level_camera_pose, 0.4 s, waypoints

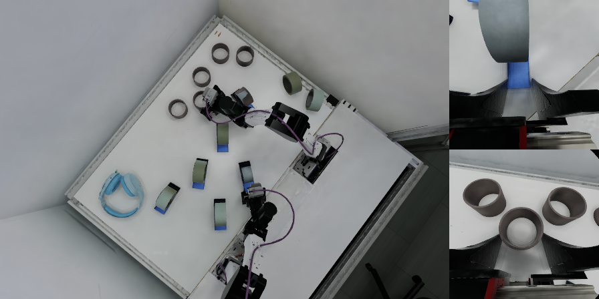R -84 1165 306, -82 38 43, 46 0 89, 91. L 128 1159 -99, -16 58 80, 98 -1 19, 54. Camera 1184, 1 100 7, 100 -1 0
R479791326418538543546500589091 L532790225484558580598499519054

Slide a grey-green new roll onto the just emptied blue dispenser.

R480770327416533544547500588092 L532790225484558580598499519030
